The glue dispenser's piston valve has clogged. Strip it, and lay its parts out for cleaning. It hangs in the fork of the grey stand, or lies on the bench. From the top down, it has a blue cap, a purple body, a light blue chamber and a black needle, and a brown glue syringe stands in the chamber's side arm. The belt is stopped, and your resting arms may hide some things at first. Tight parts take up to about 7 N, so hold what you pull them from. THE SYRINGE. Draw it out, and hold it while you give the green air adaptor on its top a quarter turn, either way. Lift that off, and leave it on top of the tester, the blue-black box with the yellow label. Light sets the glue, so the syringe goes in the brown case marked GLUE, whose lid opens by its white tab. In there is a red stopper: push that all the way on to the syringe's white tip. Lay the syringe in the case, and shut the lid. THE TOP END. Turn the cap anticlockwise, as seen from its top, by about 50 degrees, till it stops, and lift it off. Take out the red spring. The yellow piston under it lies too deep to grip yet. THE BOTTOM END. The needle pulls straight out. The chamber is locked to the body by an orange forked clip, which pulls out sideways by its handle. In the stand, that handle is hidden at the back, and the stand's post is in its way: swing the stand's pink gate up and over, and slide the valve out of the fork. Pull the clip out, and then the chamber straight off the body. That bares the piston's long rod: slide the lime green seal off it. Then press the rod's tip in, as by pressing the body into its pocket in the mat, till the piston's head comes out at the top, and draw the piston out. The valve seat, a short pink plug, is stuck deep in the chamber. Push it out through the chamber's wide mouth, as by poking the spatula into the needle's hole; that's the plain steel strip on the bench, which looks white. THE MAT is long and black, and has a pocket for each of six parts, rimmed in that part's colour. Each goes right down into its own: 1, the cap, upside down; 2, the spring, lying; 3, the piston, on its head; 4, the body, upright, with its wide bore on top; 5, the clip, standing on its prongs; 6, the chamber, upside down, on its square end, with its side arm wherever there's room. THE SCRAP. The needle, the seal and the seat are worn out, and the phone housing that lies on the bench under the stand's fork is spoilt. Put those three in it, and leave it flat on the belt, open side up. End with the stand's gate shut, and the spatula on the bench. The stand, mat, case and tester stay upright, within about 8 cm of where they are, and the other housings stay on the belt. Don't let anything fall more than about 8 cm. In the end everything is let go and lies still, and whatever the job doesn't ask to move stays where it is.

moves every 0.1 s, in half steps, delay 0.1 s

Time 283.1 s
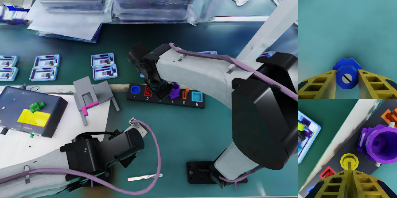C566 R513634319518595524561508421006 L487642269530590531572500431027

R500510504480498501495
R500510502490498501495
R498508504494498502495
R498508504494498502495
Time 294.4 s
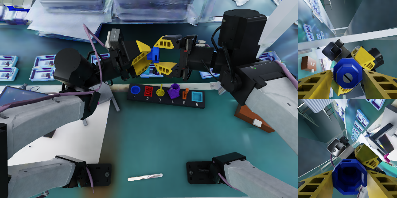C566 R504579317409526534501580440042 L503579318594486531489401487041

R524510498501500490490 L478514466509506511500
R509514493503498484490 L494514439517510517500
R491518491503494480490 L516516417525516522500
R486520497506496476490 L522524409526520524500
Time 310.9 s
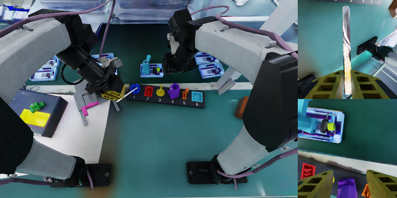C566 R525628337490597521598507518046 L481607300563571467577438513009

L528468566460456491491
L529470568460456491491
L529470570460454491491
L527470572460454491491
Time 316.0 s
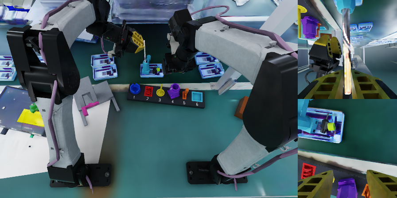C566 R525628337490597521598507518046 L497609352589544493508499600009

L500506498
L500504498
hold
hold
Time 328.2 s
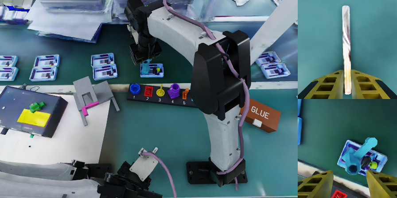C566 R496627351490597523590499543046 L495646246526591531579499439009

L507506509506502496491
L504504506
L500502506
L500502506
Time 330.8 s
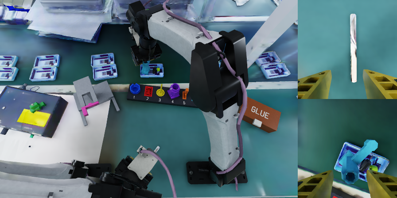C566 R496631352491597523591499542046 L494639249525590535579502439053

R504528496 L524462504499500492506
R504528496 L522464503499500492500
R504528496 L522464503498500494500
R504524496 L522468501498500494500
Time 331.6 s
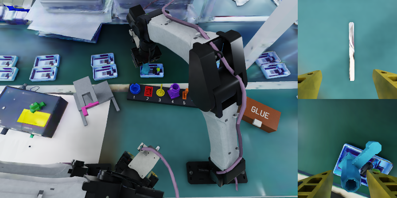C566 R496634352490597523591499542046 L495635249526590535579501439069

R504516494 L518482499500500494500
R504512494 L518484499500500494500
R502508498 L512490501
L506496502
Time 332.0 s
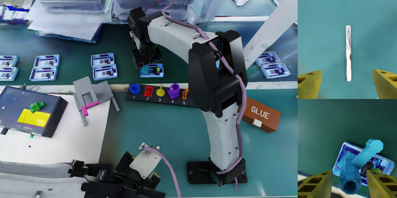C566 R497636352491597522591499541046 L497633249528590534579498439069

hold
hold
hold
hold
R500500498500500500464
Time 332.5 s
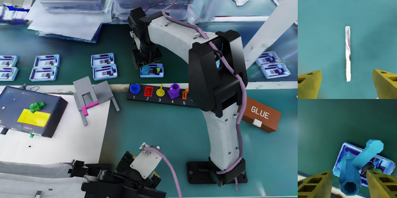C566 R497636352491597522591500541046 L497633249528590534579499439069

R500500498500500500464
R500500498500500500480
R500500498500500500484
R500500498500500500484
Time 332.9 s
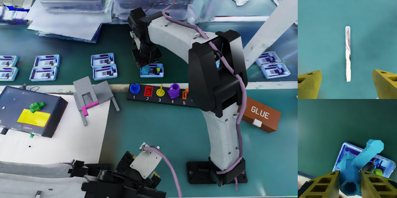C566 R497636352491597522591500541026 L497633249528590534579499439069

R500500498500500500484
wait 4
R500472498
R498444496
R502420496
R506402500
R522404493502496500490
R543412483498492498490
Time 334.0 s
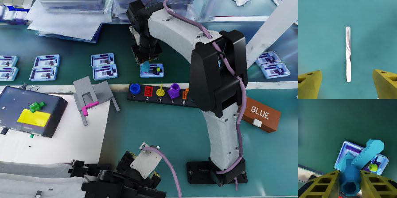C566 R497629352491597521592500540026 L497633249528590535579499439069

R568432471498490498490
R582438467502486498490
R583448463506482500490
R576454471510480501490
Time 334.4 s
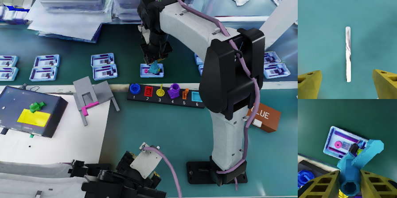C566 R508626347494599515591500541026 L497633249528590535579499439069

R570460477512480503490
R570462479514480503490
R551460489514482503490
R551458489518484505490
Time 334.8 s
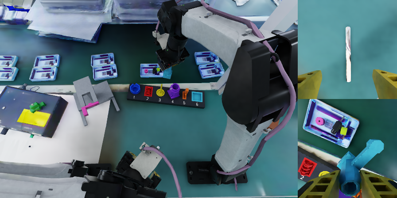C566 R522626341494599513589500546026 L497633249528590535579499439069

R553460488520484505490
R568466477518484505490
R553462488518486503490
R551462489520484505490
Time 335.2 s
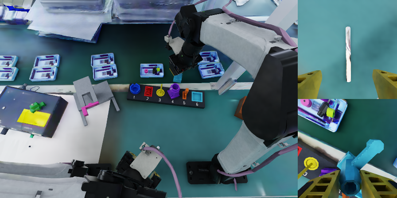C566 R533626336493599515588499548026 L497633249528590535579499439069

R551466483522484505490
R560472470520484505490
R547466481520486505490
R542466479522484507490
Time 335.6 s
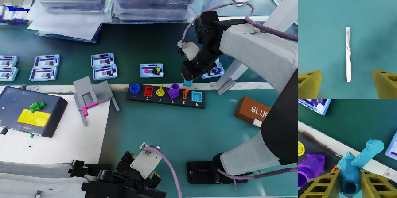C566 R543626330491598518586499550026 L497633249528590535579499439069

R536472468523482510490
R537478454523482510490
R530474466521484509490
R513472479523482510490
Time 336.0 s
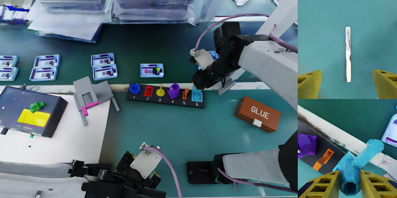C566 R551626322487597522585500553026 L497633249528590535579499439069

R501476484521482511490
R497482478519482511490
R495478482517484509490
R495476490517486509490
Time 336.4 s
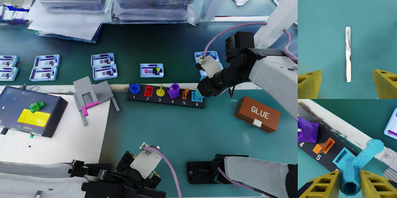C566 R553627317481595526583501556026 L497633249528590535579499439069

R492480497516488507490
R492486499514490507490
R492490501512490505490
R492490501512490505490
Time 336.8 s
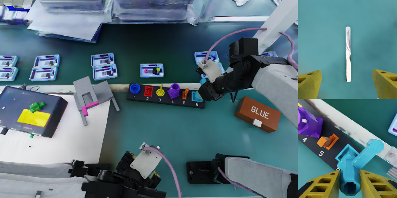C566 R553629314478594527581502559026 L497633249528590535579499439069

R494488506514492503490
R493482508514492503490
R495480510512494503490
R495480510510494503490
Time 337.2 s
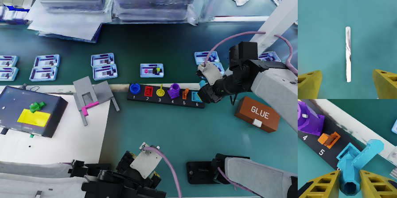C566 R553629313477593528580502559026 L497633249528590535579499439069

R495480510510494503490
R495482508510494503490
R495482508510494503490
R495482508508496501490
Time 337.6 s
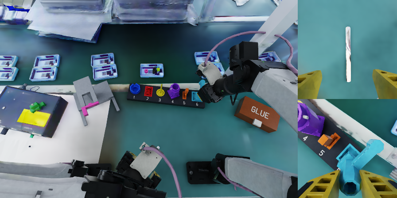C566 R553629314476593529580502560026 L497633249528590535579499439069

R496484506506496500490
R498490504
R498494504
R498494504
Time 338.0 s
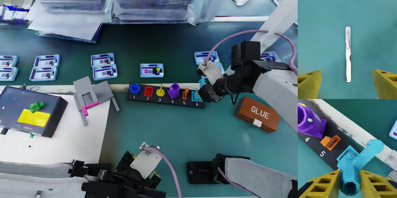C566 R553628314475592531579501562026 L497633249528590535579499439069

R500494504
R500494504
R502494504
R500496502
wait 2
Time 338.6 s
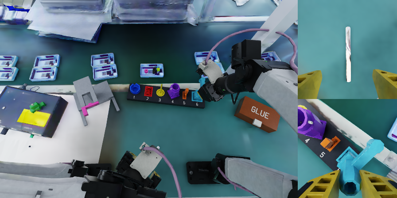C566 R553627315475591532579500562026 L497633249528590535579499439069

hold
R500506500
R500510502
R500514502
R502520502
R502522500
R504524496
R505530492
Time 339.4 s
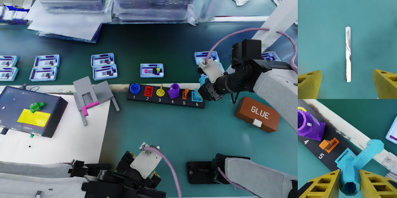C566 R553627315475591533579499562026 L497633249528590535579499439069

R503532488
R503534490
R503534490
R501532492
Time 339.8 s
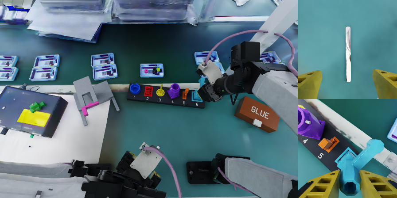C566 R553629315475591533579499562026 L497633249528590535579499439069

R500532494
R496530496492498497490
R492530499488498495490
R492530501485498491490
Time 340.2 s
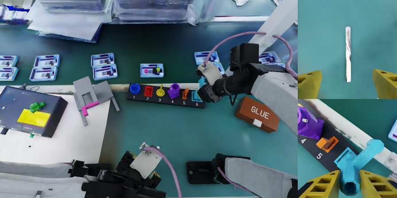C566 R552630315475591532578500562026 L497633249528590535579499439069

R494524506483500487490
R494518506481502485490
R493516508481502485490
R496514506485502489490
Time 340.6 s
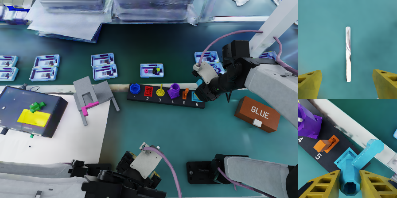C566 R552632316480595525578499563026 L497633249528590535579499439069

R498512502490504495490
R498512500494504498490
R498512500
R498512500
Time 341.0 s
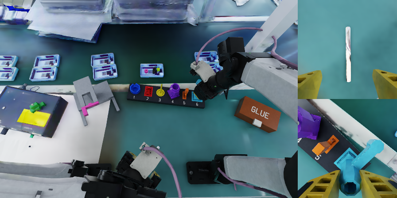C566 R551632316483596522578500563026 L497633249528590535579499439069

R498512500
R500510500
R500506500
hold
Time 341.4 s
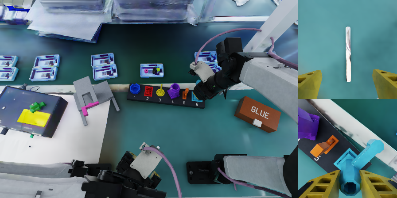C566 R551633316484597520578500562026 L497633249528590535579499439069

hold
hold
R500500500500498500518
R500502500500498500518
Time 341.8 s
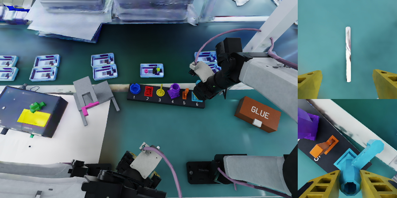C566 R551633316484597520579500562027 L497633249528590535579499439069

R500502500500498500515
hold
hold
hold
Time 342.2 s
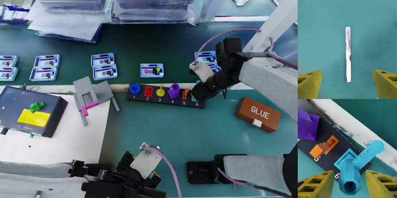C566 R551634316484597520578500562043 L497633249528590535579499439069

hold
R500460498
R500418498
R505418492502500500500
R509440479
R521472449498500498500
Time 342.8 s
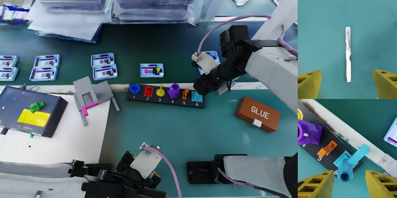C566 R551623319484596524578498562043 L497633249528590535579499439069

R528484438498500498500
R547480433
R553478433
R548482439498498500500
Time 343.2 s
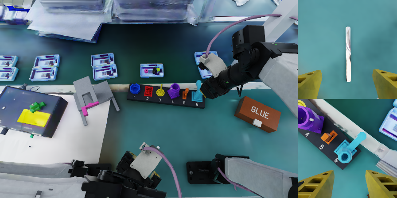C566 R556619313485595526579495561043 L497633249528590535579499439069

R538488448494496502526
R529492456490494503526
R522492465490494503514
R518488475492494503500
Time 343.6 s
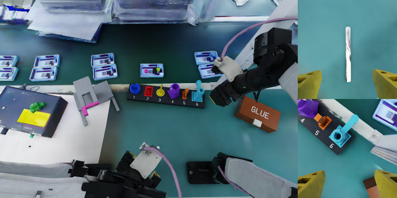C566 R565616307486596525580496560069 L497633249528590535579499439069

R513488481494496504500
R511490483494496504500
R511492483494498504500
R511492483494498504500
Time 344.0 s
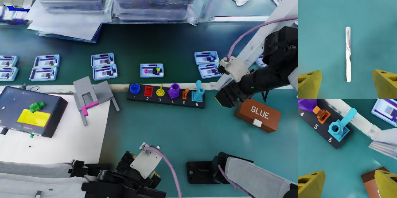C566 R567614306485596523579497562069 L497633249528590535579499439069

R511492483494498504500
R505494484494498504500
R501496488496498504500
R497498490
